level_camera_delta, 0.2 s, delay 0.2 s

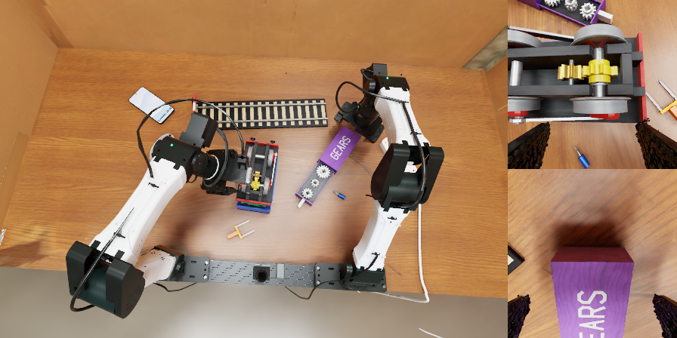R 323 829 399, 0 100 2, 81 1 -59, 88. L -42 730 212, 55 84 0, -15 10 -98, 62. Camera 901, 1 95 31, 100 -1 0

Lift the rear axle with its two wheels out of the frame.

R500500500500500500501 L508516496497500502501
